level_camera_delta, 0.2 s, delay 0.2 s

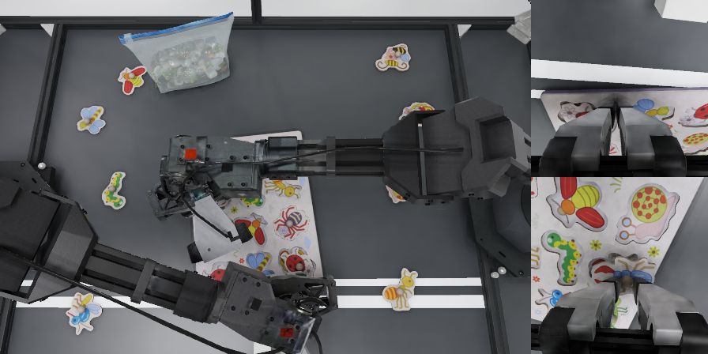R -107 660 158, -2 100 0, -91 -1 -41, 12. L 20 685 16, -4 97 25, -99 -2 -10, 0. Camera 704, -1 96 29, 100 1 0

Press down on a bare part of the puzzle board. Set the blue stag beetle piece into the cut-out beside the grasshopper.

R498495506499499503488 L497508501500500502500
